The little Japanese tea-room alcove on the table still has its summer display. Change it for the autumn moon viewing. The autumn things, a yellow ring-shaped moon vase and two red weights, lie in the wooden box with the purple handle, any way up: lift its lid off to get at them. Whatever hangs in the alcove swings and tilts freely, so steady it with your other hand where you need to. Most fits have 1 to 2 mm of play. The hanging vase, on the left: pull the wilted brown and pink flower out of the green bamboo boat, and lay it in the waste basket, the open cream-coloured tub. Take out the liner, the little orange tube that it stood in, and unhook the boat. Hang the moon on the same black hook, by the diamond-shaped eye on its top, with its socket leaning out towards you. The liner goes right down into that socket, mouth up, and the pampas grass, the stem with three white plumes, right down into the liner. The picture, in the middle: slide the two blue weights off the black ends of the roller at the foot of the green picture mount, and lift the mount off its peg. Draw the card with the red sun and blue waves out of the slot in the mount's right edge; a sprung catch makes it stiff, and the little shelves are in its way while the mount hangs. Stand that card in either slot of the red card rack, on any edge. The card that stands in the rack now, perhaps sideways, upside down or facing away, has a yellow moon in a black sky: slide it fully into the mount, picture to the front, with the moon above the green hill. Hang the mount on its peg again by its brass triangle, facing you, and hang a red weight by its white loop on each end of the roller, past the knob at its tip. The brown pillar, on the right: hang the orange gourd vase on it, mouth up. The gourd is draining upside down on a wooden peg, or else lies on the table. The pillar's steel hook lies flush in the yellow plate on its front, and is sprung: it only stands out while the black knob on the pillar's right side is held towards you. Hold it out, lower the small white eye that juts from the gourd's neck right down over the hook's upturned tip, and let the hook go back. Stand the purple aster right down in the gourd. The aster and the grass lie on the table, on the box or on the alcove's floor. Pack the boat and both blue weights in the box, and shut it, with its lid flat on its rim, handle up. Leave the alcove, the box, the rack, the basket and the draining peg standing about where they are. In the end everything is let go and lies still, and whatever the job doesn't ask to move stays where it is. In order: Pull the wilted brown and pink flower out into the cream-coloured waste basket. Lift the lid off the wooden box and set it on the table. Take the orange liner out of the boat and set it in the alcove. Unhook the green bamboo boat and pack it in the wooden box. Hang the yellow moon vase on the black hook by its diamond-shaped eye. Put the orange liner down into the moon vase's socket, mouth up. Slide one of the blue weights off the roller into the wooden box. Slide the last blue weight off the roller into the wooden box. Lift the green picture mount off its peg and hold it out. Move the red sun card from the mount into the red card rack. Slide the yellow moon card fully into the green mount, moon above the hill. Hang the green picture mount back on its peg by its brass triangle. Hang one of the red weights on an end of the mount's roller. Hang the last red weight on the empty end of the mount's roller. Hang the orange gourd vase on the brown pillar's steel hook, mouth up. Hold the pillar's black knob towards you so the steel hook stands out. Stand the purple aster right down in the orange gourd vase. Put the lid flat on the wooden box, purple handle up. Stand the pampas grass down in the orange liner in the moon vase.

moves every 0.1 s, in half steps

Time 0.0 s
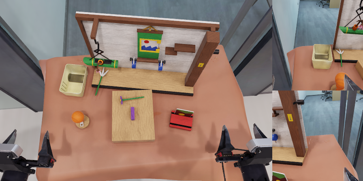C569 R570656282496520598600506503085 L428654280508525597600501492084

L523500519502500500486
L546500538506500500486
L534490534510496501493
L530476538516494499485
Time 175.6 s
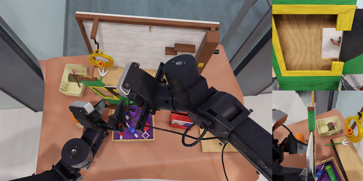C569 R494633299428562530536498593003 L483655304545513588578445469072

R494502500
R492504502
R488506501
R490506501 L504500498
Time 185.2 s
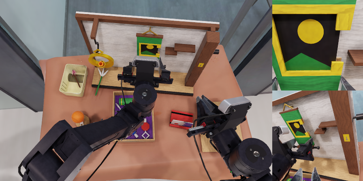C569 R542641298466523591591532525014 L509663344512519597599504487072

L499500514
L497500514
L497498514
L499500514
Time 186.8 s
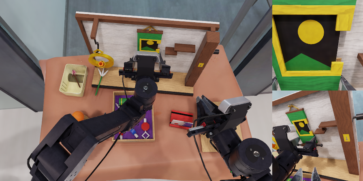C569 R542641298466524591591532525014 L510666350510519598599504489077

L497496482500500500511
L496496464
L498490454
L496486454
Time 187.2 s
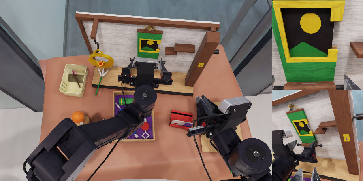C569 R542641298466524591591532525014 L509666343511519597599504488083

L494492454484498499490
L492500452468496500490
L495510448458496502484
L493528446454496504488
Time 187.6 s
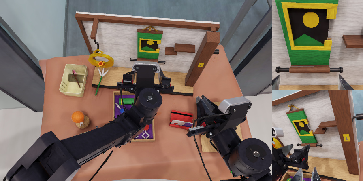C569 R542641298466524591591532525014 L509664335510536593599502488067

L491540445452496506483
L493536446452496504488
L495536446452498502483
L495536446452498502488
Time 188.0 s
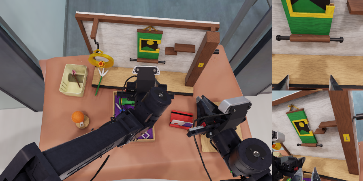C569 R542641298466524591591532525014 L509670326508561579599500489045

L495538446452496504483
L493538444452496504488
L493540442452498504483
L491546439452498506488
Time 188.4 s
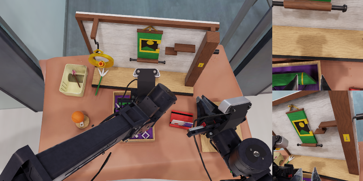C569 R542641298466524591591532525014 L509675318507581559600497491023

L491548441450496505494
L489546443450496505500
L487546445450496505500
L487544445452496508500
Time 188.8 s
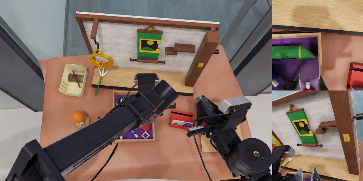C569 R542641298466524591591532525014 L509681311506593536600496493021

L488530459468498506500
L488528465472498507500
L490528469470496504500
L488532467468496506500
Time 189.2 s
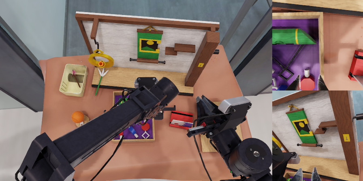C569 R542641298466524591591532525014 L509687305505599516600496496021

L485522473478498507500
L489518479482500505500
L491516484482498505500
L489520483482498505500
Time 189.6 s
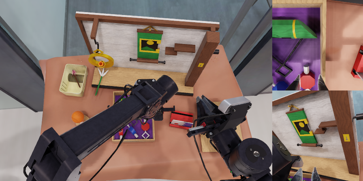C569 R542641298466524591591532525014 L510690304505600508600496497021

L487520481482498505500
L489518481482500505500
L489518481480500505500
L487512483484500505500
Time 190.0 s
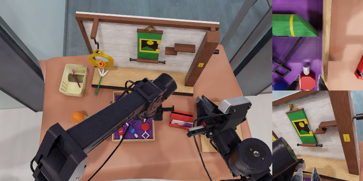C569 R542641298466524591591532525014 L509694303504600498600496498021

L487506483490500505500
L489502487494500506500
L491502488496500506500
L491502488496500506500
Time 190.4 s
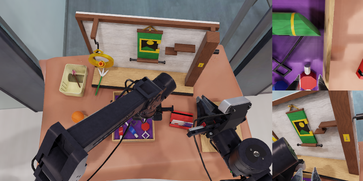C569 R542641298466524591591532525014 L509694302503600497600496498021

L491502488496500506500
L493502490
L496502494
L498502496
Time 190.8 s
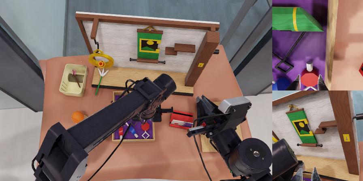C569 R542641298466524591591532525014 L508694301502600495600498498020

hold
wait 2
L498516500
L498532502
L500536504500500498500
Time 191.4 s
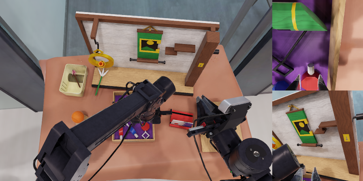C569 R542641298466524591591532525014 L508697300501600494600499498020

L502532506
L504522508
L504516506
L502510506500498498500
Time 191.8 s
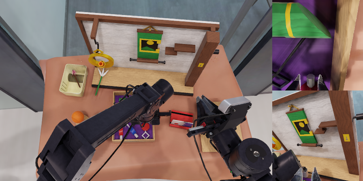C569 R542641298466524591591532525014 L507702300501600494600499498020

L502506504
L502502504500498498480
L502500504500500498480
L502500504500500500492
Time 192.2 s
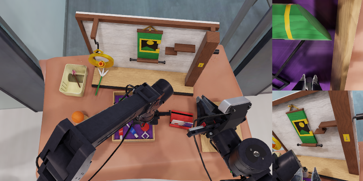C569 R542641298466524591591532525014 L507702301501600494600499499009

L502500504500500500492
L502500504500500500492
L502492504
L500484502
